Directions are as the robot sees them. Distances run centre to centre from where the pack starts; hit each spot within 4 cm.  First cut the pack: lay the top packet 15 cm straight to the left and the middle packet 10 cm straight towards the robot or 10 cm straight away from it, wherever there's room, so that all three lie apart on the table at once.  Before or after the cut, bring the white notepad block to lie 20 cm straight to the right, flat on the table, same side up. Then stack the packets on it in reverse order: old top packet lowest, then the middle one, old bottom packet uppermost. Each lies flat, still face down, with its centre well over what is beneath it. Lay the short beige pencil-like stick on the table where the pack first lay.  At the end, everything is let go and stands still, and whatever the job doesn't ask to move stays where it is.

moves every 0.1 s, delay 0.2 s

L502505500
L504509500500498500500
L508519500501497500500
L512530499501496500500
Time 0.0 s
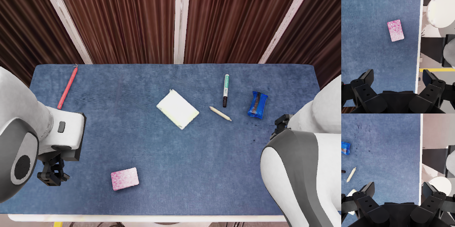C566 R562646289500600498497498400085e560560172 L437649287501600494501494400085e435560174

L518541497500495500500
L522549496500494500500
L521543497499495500500
L522544497499495499500
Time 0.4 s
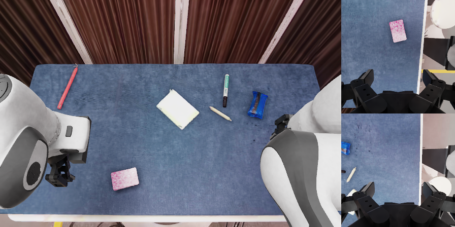C566 R562646289500600498497498400085e560560172 L438654288501600496503496400085e435560174

L523545498499495499500
L520539498499495499500
L521543497499495499500
L522545497499495499500
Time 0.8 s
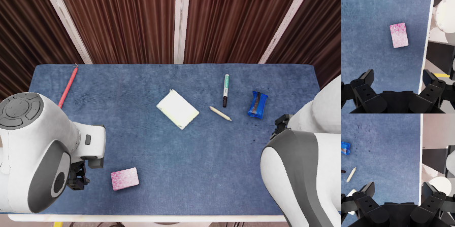C566 R562646289500600498497498400085e560560172 L444667288500600497507497400085e436557179

L519540497499495499500
L520543496499495500500
L521546496499495500500
L520540496499495499500
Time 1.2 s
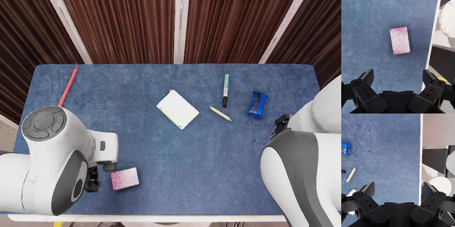C566 R562646289500600498497498400085e560560172 L448676288500600498510498400085e436555186

L521544495499495499500
L521546495499495499500
L518541495499495499500
L517542495498495499500
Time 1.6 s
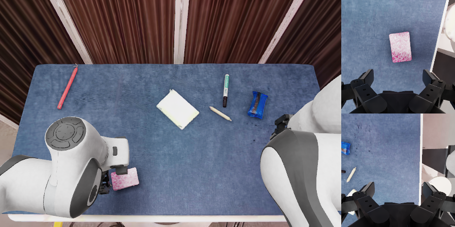C566 R562646289500600498497498400085e560560172 L452687288500600499513499401085e438553196

L516540495498495499500
L514535496499495499500
L513532495499495500500
L511528496499495500500
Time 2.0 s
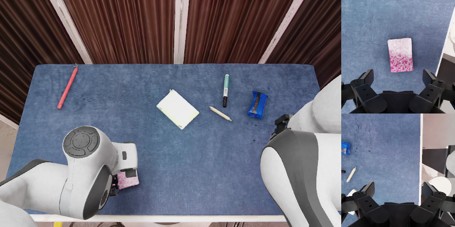C566 R562646289500600498497498400085e560560172 L456697288500600500516500401085e440552208

L509525496499495500500
L506518498499497500500
L503516499499497501500
L502515499500497501500
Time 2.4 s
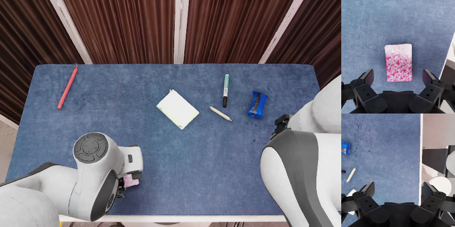C566 R562646289500600498497498400085e560560172 L459705287501600500520499402085e441553219

L502514500500496501500
L502514500500496500500
L501515499500496500500
L501513499
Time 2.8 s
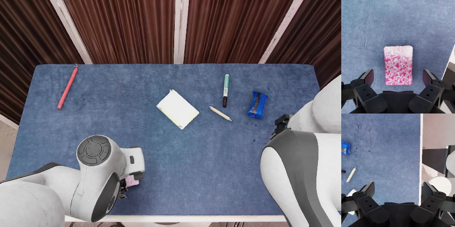C566 R562646289500600498497498400085e560560172 L460708287501600500523500403085e442554223

L501512499
L501510499
L501509499
L501507499
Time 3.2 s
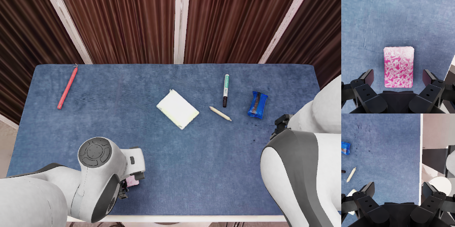C566 R562646289500600498497498400085e560560172 L460710287501600501525501403085e442554226

L501507499
L501506500
L501506500
L501506500
L501506500
L501506500
L501506500
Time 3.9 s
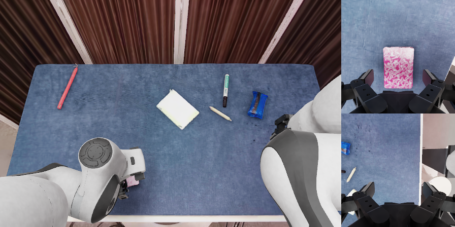C566 R562646289500600498497498400085e560560172 L460711287501600501525501403085e442555227

L501504500
L501503500
hold
hold
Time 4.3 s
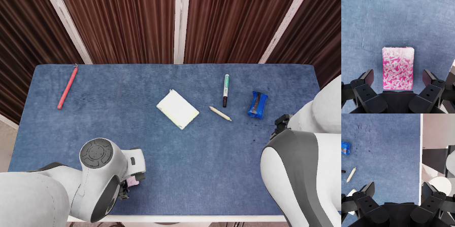C566 R562646289500600498497498400085e560560172 L460712286500600500526500403085e442555229

hold
hold
L500501501
L500504500
L500506500
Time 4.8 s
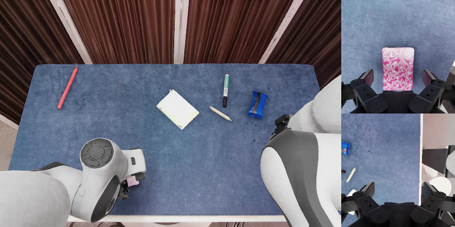C566 R562646289500600498497498400085e560560172 L460712286500600500526500403085e442555229

L500508500
L500508500
L499507500
L498505501
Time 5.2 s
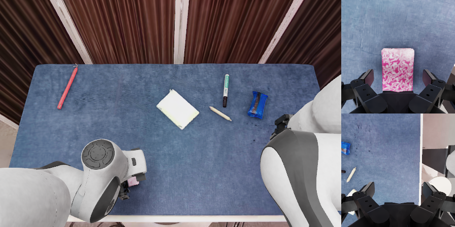C566 R562646289500600498497498400085e560560172 L460713286500600501525500403085e442556231

L497503501
L497502501
L497501501
L497500501
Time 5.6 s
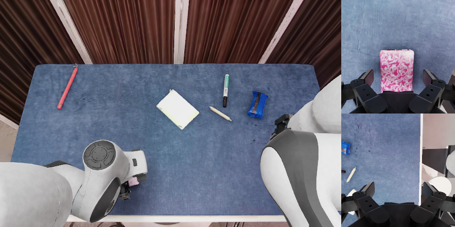C566 R562646289500600498497498400085e560560172 L461715286501600500525500403085e442556233

L497500501
L497500501
L497500501
L497500501
L497500501
L498500501
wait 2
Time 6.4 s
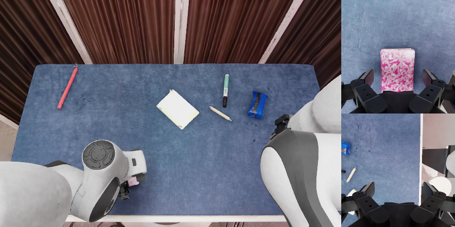C566 R562646289500600498497498400085e560560172 L460715286501600500526500403085e442557233

hold
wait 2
L501500500499501500460
L501500500499501500460
L500500500499501500460
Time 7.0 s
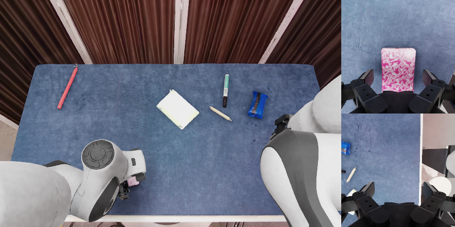C566 R562646289500600498497498400085e560560172 L460715286500600500526500403085e442557233

L500500499499501500460
L500500499499501501460
L500501499499501501460
L500501498499500500460
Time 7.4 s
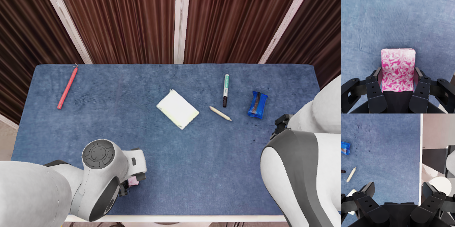C566 R562646289500600498497498400085e560560172 L460715287501600500526500403053e442557234

L500501498499499500460
L500501498
L500501498
L500501498
L500501498
L499496498
L499491498
L493482498
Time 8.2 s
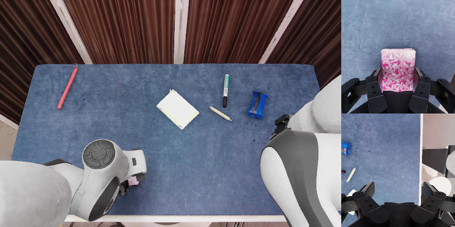C566 R562646289500600498497498400085e560560172 L460715287500600501525501403054e442557234

L487473499
L473469500
L460467500
L460472499
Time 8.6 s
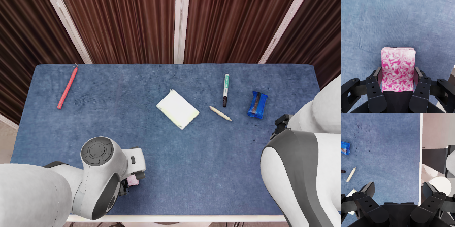C566 R562646289500600498497498400085e560560172 L459713287501600498527498404054e442556231

L454479495
L452485492
L455489491
L453494492
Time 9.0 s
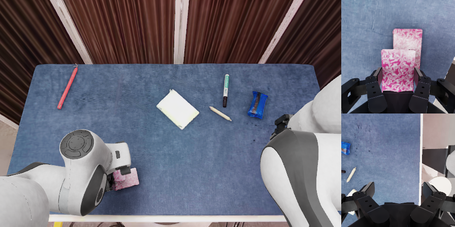C566 R562646289500600498497498400085e560560172 L449708289500600499527499404054e439554224

L453497493
L457498493
L461505494501503501490
L467510494501503501490
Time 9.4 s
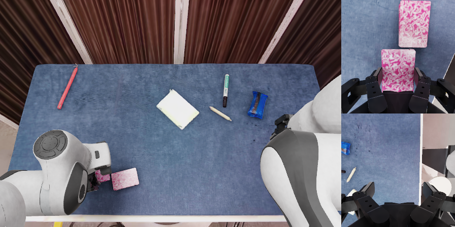C566 R562646289500600498497498400085e560560172 L435708288501600499528498404054e436554223

L473514495501503501490
L480518496501503501490
L486519496501503501490
L490517497501504500490
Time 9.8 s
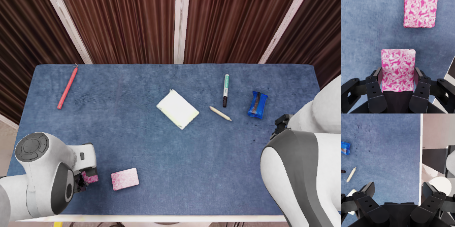C566 R562646289500600498497498400085e560560172 L426710287501600499528499404054e434554225

L492513498501504500490
L493510500501503500490
L495508502
L495508503
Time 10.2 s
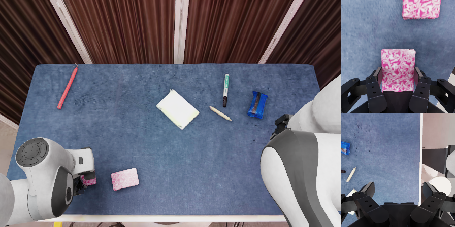C566 R562646289500600498497498400085e560560172 L424715286500600499527499404054e432556232

L495505503
L496505502
L496505502
L496504502
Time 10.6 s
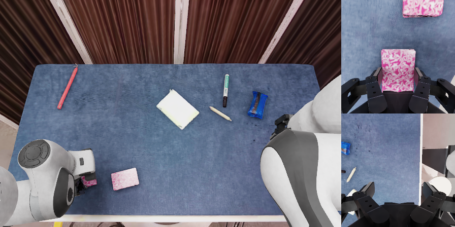C566 R562645289500600498497498400085e560560172 L424717286500600499527499404054e432557236

L496503502
L496501503
L496500503
L496500503
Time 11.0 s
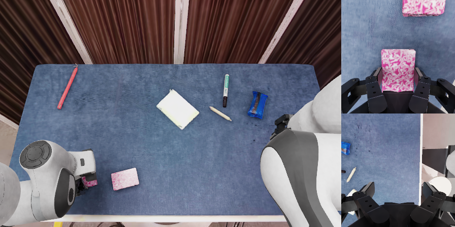C566 R562645289500600498497498400085e560560172 L424719286500600499527499404054e431558238

L496500502
L496500502
L496500502
L496500502
L496500502
L496500502
L498499501
hold
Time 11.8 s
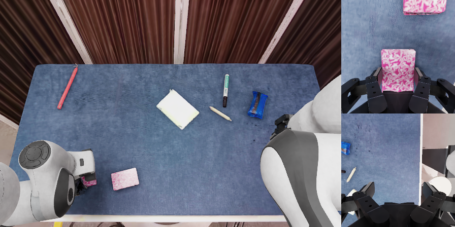C566 R562645289500600498497498400085e560560172 L423719286500600500526500403054e431558238

hold
hold
L502499500
hold
hold
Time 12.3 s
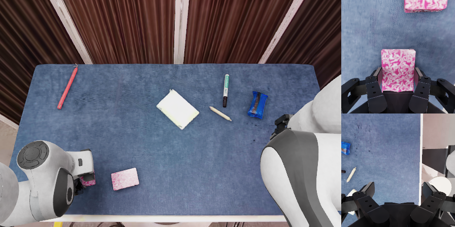C566 R562645289500600498497498400085e560560172 L422719286500600500525500403054e431558238

hold
hold
hold
hold
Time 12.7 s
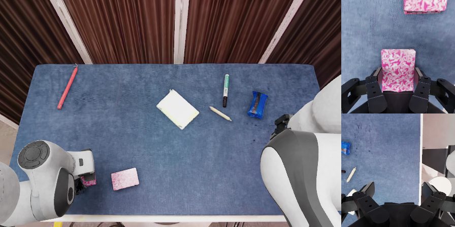C566 R562645289500600498497498400085e560560172 L423719286500600500525500403054e431558238

L500499500500500500531
L500499500500500500531
L500499500500500500531
L500499500500500500526
L500499500500500500514
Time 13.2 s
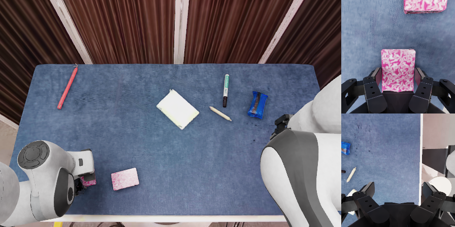C566 R562645289500600498497498400085e560560172 L423719286500600500525500403059e431558238

hold
hold
hold
hold
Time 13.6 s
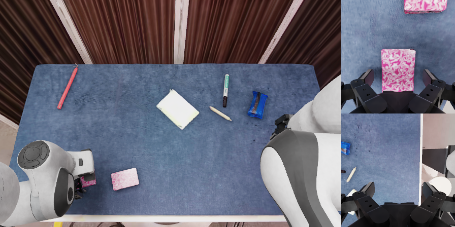C566 R562645289500600498497498400085e560560172 L423719286500600500525500403085e431558238

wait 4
L500494500
L500489500
L505480500
L509471499
L522468498
L535467497
L536474494
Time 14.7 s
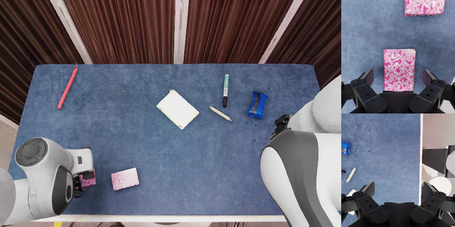C566 R562645289500600498497498400085e560560172 L423716287500600500525500403085e431557234

L543482491
L545489489
L540494489
L542498489
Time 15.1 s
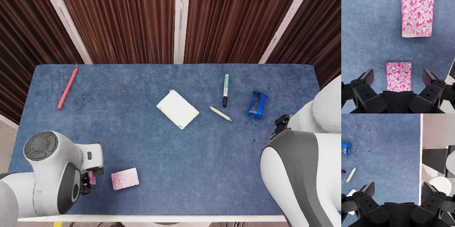C566 R562645289500600498497498400085e560560172 L433708289500600501523500403085e436554223

L543501490
L538501491
L537505492
L534508493
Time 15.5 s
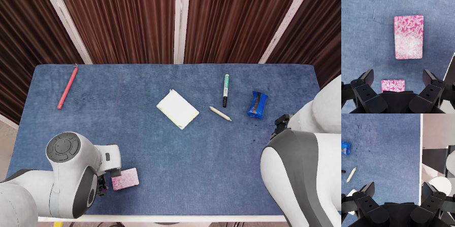C566 R562645289500600498497498400085e560560172 L445707288500600501523501403085e439553221

L530510495499497500500
L526514497
L522518499
L518520500
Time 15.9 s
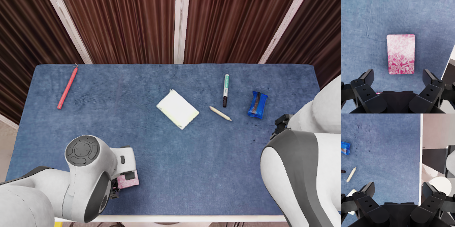C566 R562645289500600498497498400085e560560172 L454707286500600501523501403085e441554221

L514518500
L511517500
L509516501
L508516501
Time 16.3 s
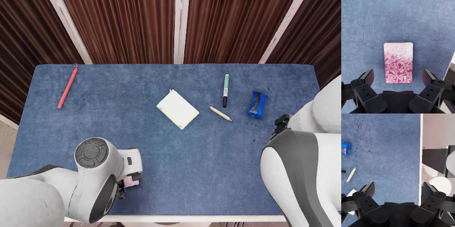C566 R562645289500600498497498400085e560560172 L458710286500600500524500403085e441554226

L506515501
L504515500
L503514500
L503513500
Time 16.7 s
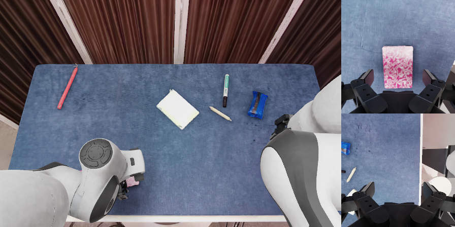C566 R562645289500600498497498400085e560560172 L459713286500600500524500403085e442555230

L504511500
L505510501
L505508501
L505507501
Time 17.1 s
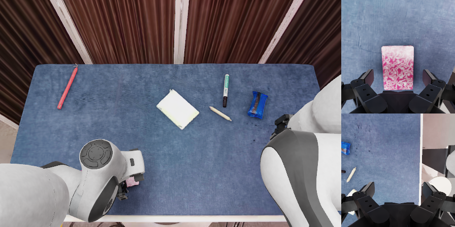C566 R562645289500600498497498400085e560560172 L459715286500600500524500403085e441556233

L504507500
L504507500
L504507499
L504507499
L504507499
L503507500
L503507500
L503507500
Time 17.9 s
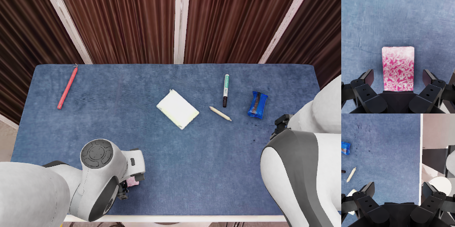C566 R562645289500600498497498400085e560560172 L459715286500600500524500403085e441556233

L503506500
L503505500
L503504500
L503504500
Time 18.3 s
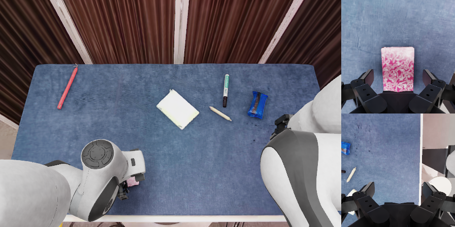C566 R562645289500600498497498400085e560560172 L459716286500600500525500403085e441557234

L503503500
L502503500
L502503501
L501503501
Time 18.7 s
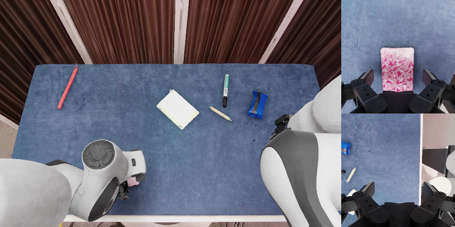C566 R562645289500600498497498400085e560560172 L460716286500600500525500403085e441557235

L501503501
L501503500
L502503500
L502503500
L502502500
L502502500
L501502500
L501503500
L501503501
L501503501
L500503501
L501503501
L501503501
L501503500
L501503500
L501503500
L501503500
L501503500
L501503500
L501502500
hold
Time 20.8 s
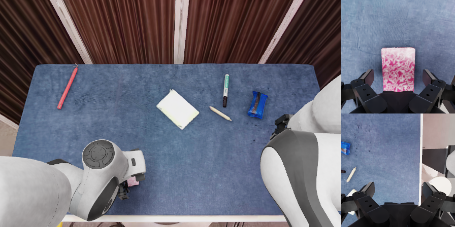C566 R562645289500600498497498400085e560560172 L460716286500600500525500403085e441557236

hold
hold
hold
L501499501
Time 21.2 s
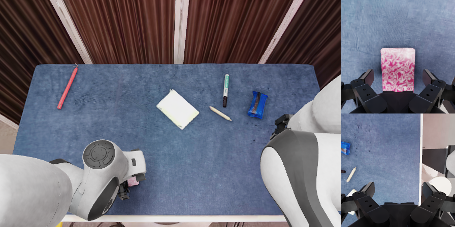C566 R562645289500600498497498400085e560560172 L460717287500600500525500403085e441558236

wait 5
L500499499500499500460
L500499499500499500460
L500499499500499500460
L500499499500500500460
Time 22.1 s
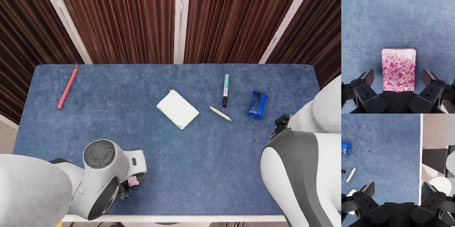C566 R562645289500600498497498400085e560560172 L460717287500600500526500403085e442558236

L500499499500500500460
L500499499500500500460
L500499499500500500460
L500499499500500500460
